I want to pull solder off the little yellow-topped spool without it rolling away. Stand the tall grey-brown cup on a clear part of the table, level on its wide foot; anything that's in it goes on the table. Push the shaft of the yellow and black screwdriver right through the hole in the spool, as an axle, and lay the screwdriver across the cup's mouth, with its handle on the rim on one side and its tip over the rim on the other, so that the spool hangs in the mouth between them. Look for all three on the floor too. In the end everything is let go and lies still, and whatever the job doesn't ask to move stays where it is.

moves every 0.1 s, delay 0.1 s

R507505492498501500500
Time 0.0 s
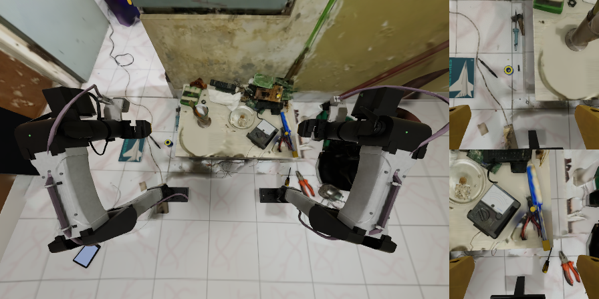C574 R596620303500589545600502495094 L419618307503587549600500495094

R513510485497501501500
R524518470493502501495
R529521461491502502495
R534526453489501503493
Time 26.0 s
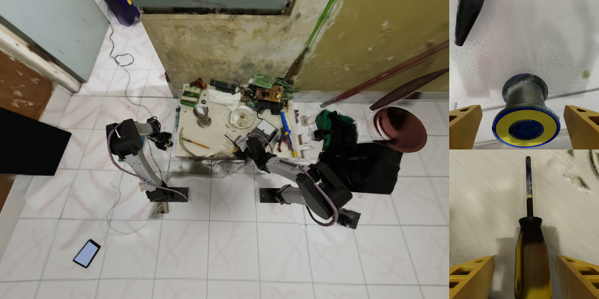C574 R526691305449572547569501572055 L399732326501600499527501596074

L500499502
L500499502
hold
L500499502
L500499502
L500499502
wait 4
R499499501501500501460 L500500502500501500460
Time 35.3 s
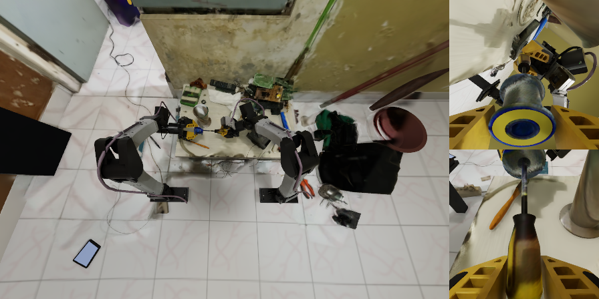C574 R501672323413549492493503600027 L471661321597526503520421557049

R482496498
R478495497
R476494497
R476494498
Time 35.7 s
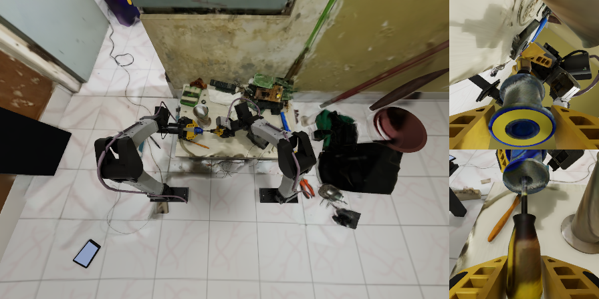C574 R493669322413548492491501600027 L471661321597526503520421557049

R477494499
R483496500
R488497500
R495499501
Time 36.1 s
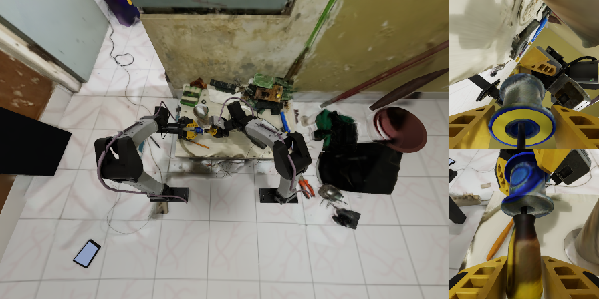C574 R486667321413548492491502600027 L471661321597526503520421558049

R499501502
R500501502
R500501501
R501501501
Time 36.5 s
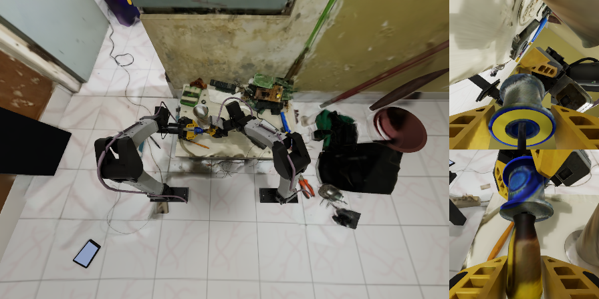C574 R486667321413549492492503600027 L471661321597526503520421558049

hold
L500501500500500500526
L500501500500500500526
L500501500500500500522
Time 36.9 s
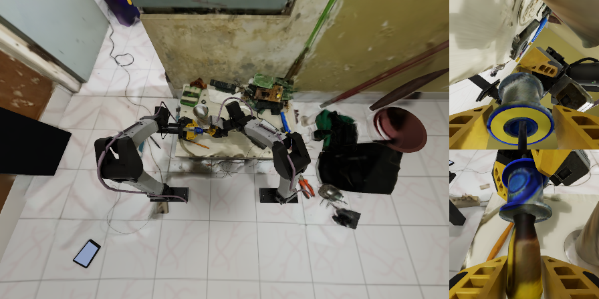C574 R486668322413549493493503600027 L471661321597526503520421558074

hold
R500498499
R500498499
R500498499 L494499500500499500500
R500498499 L488497500500497500500
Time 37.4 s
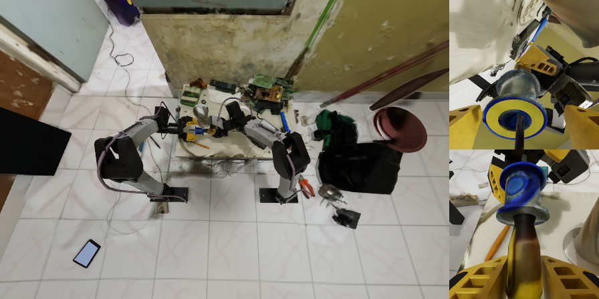C574 R486668322413550493493503600027 L471661321597526503520421558074

R500498499 L476494500501495500500
R500498499 L466490502503492500500
R500498499 L454483505507488501500
R500498499 L449477507510486501500
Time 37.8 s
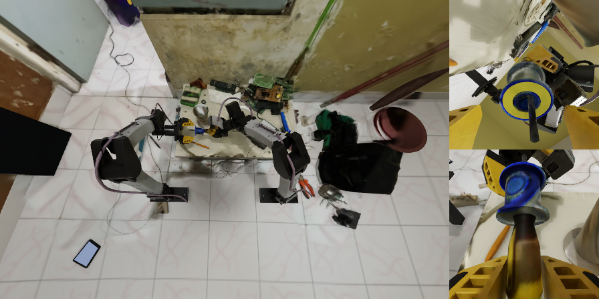C574 R486668322413549493493503600027 L462661320596526508515426566074

R499492502500503499490 L449472505511485502500
R499486505499507497490 L451469504512485503500
R498472514499516494490 L460472503511487503500
R497458523501524490490 L467477502509489503500
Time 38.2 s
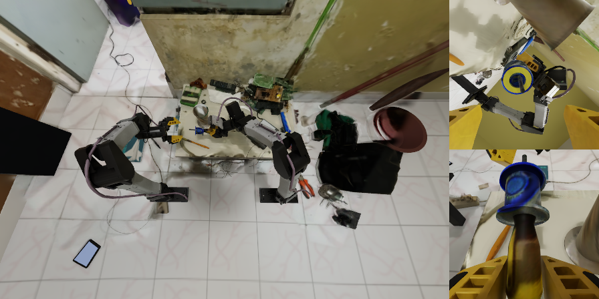C574 R486669322415552494498508600027 L447655321593526525503425566074

R496445535503529489490 L481483501507494503500
R498439544505531489490 L489487500506497502500
R503452549505533489490 L494489500506499502500
R508468550504534488490 L494489500506499502500
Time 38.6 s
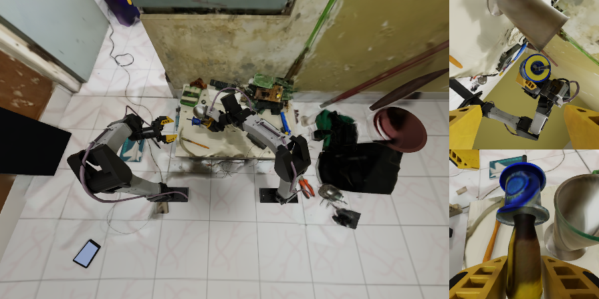C574 R484657330422561512521508598027 L443654321592526529501424565074

R509489540503530488490 L494489501507499503500
R508506531502524489490 L494489502507498503500
R508514519500517491490 L495490502506499502500
R506512512500511494490 L497493501503499501500
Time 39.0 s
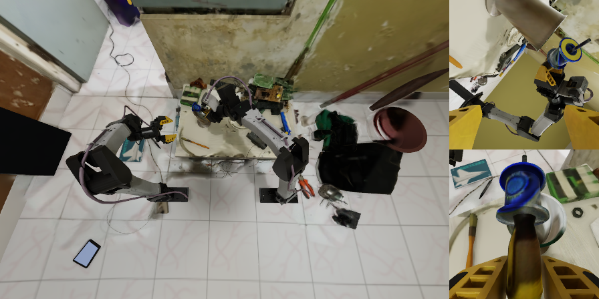C574 R486653341434568531546503589027 L443652321591526531501421562074

R504502509502507496490 L498497501
R502498506503505497490 L499498501
R502498506503504498490
R501497505503503498490
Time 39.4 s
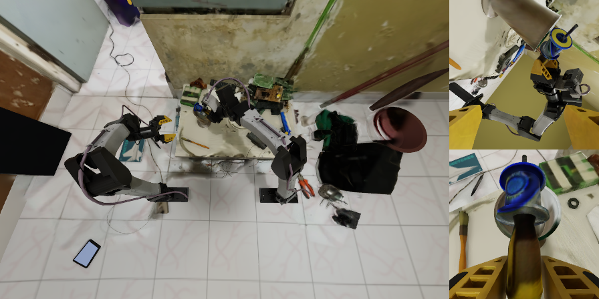C574 R487654342437570533549503587027 L442652321591526531501421561074

R501497504502502498490
R500497503
R500498502
R500502500
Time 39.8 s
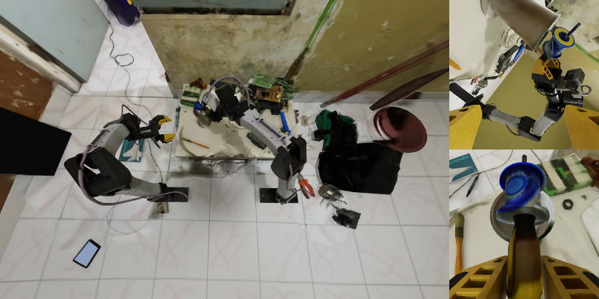C574 R487653343438570536551501586027 L442651321591526532501421561074

R500502500
R500502500
hold
hold
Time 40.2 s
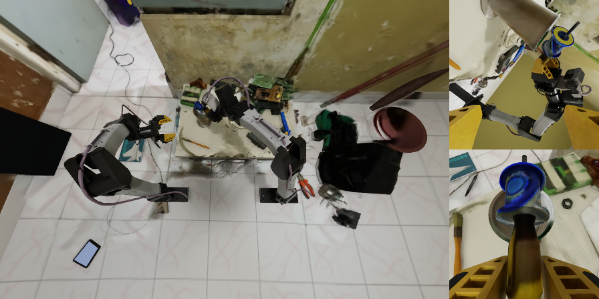C574 R487653343439570536552500586027 L442651321591526532501421561074

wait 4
R499500499500500499490
R499499499499500498490
R497498499497500495490
R496497500496500493490
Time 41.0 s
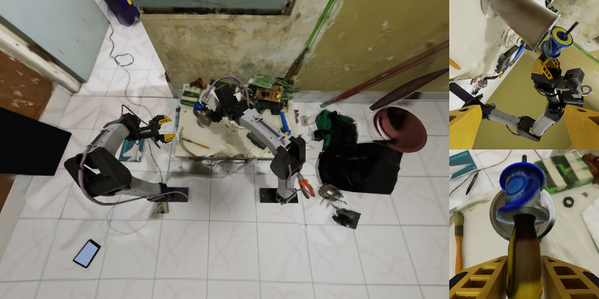C574 R487653343440572535551501586027 L442651321591526532501421561074

R496498502498500494490
R497500503500500495490
R499505502500500496490
R500509502501500497490
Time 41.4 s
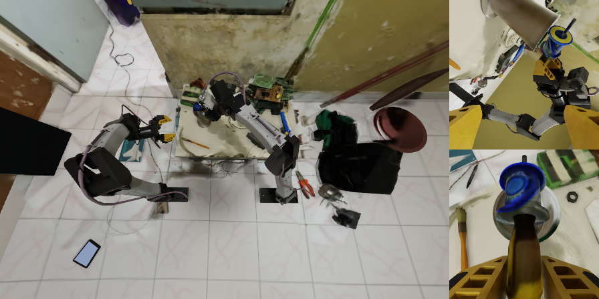C574 R486653342445577531551502586027 L442651321591526532501421561074

R501512501
R501514500
R502517498
R504521496498500497490
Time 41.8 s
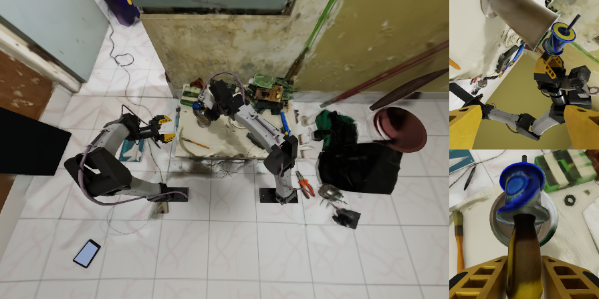C574 R485654344444576533552501586027 L442651321591526532501421561074

R504517496498500497490
R504513496499500497490
R504512496499500497490
R504512496499500497490
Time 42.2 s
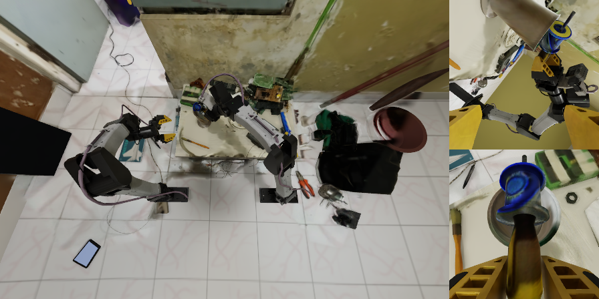C574 R485655344445577533552501586027 L442651321591526532501421561074

R504512496
R504512496
R504508497
R502501499
R502501499
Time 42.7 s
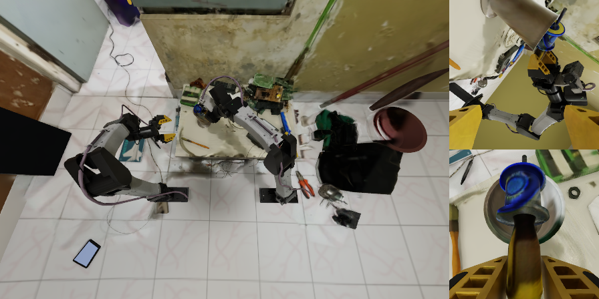C574 R486658343446578532552501586027 L442651321591526532501421561074

R502500499
R502501499
R502500498
R502500499
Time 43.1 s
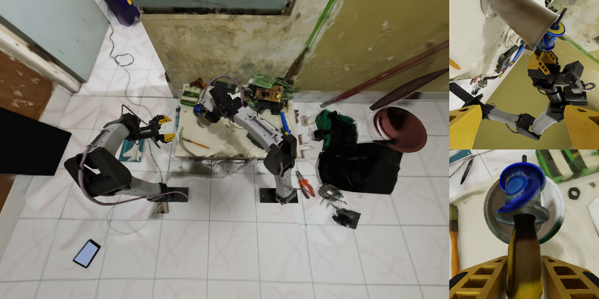C574 R486658343446578532551500586027 L442651321591526532501421561074

hold
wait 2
R501500499499500500526
R501500499499500500526
R500500499500500500520
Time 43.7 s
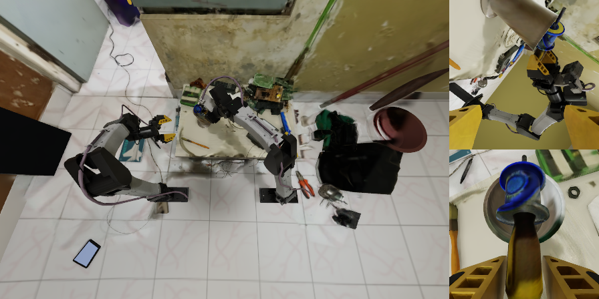C574 R486658342447579531552501586051 L442651321591526532501421561074

R499497501
R499497501
R498495502
R501491500
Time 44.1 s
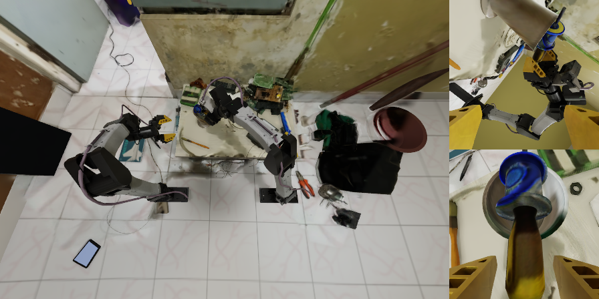C574 R486659342447579531552501586051 L442651321591526532501421561074

R504488498
R511478494
R517470491
R524459488
R527452487
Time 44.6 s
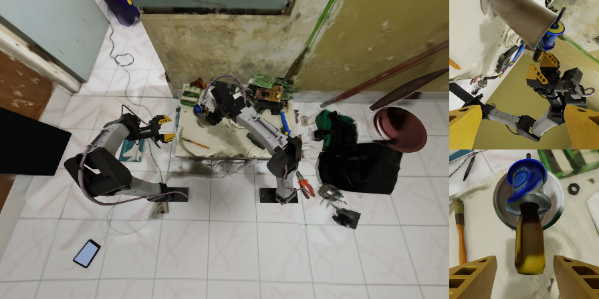C574 R490651338447579531551500586051 L442651321591526532501421561074

R526459491
R520465496
R510478500
R504485503
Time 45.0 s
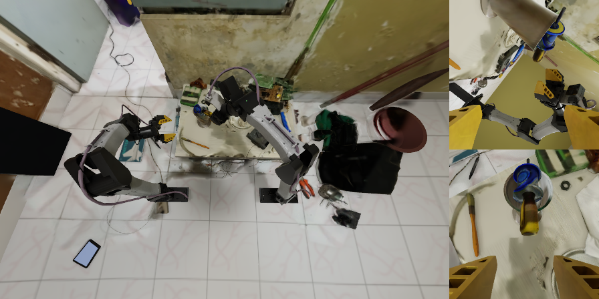C574 R496642334448580531551500586051 L442651321591526532501421561074

R501488505501500503500
R501488505501500503500
R501488505501500503500
R501488505501500503500
R501492505
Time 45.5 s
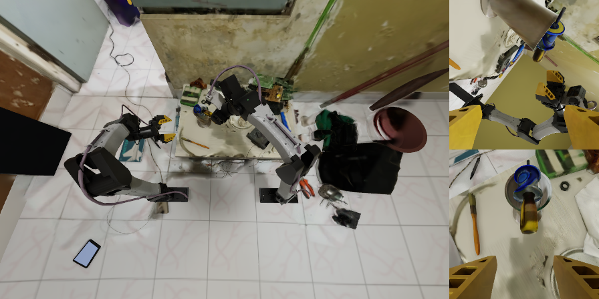C574 R497640335448579531551500586051 L442651321591526532501421561074

R500497502
hold
hold
hold
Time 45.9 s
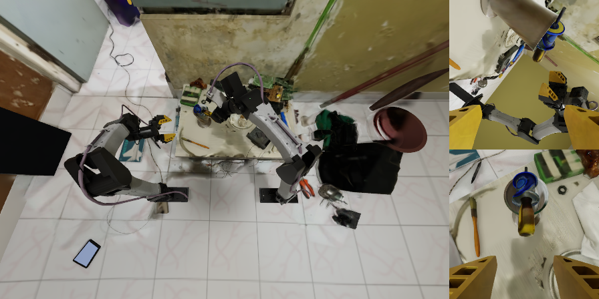C574 R497638335446578532551500586051 L442651321591526532501421561074

hold
hold
hold
hold
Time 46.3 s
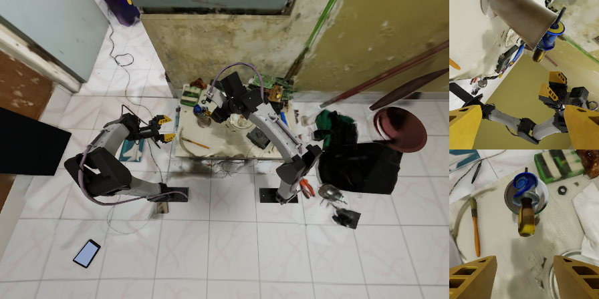C574 R497638335446578532551500586051 L442651321591526532501421561074

hold
hold
hold
hold
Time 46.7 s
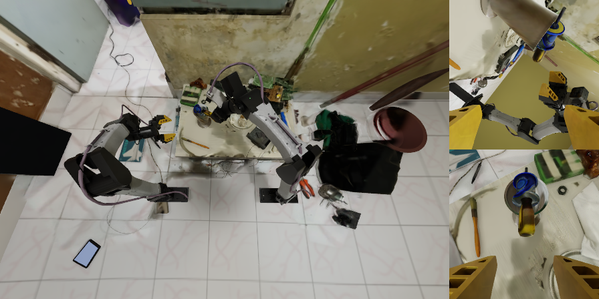C574 R497638335446578532551500586051 L442651321591526532501421561074

hold
hold
hold
hold
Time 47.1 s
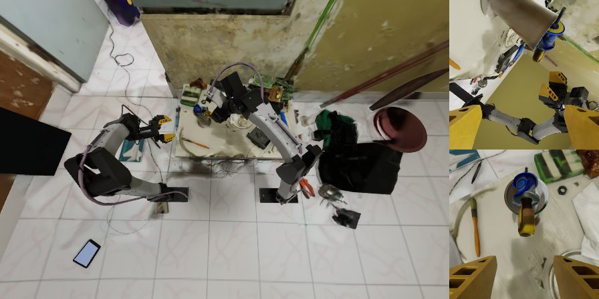C574 R497638335446578532551500586051 L442651321591526532501421561074

done
